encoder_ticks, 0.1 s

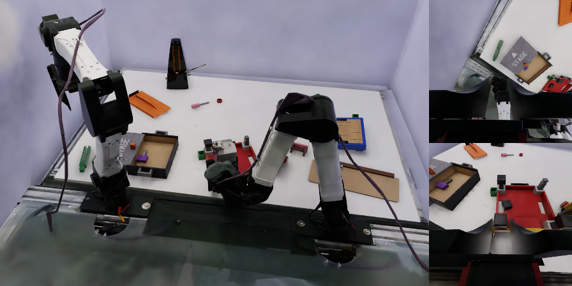R joints 91 106 31 43 66 29, 142 30 36, 90 37 -22, 38 -93 2, 40. L joints 43 69 83 -80 3 6, 160 448 245, 33 24 -91, 60 -80 0, 40. Camera -714 -79 863, 77 11 -63, 14 -99 0
3085,3257,2401,2541,2794,2375,40,2541,2835,2991,1139,2086,2117,40

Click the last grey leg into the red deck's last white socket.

3089,3237,2407,2527,2809,2387,41,2541,2835,2991,1139,2086,2117,40
